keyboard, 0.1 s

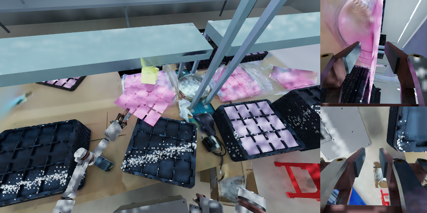R 167 621 -110, 0 100 -1, 21 1 98, 27. L -188 658 349, 41 13 90, -1 -99 15, 45. Base. Camera 772, 2 85 52, 100 -3 0

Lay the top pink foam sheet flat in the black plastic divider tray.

R> x1 L> d1 f2 w6
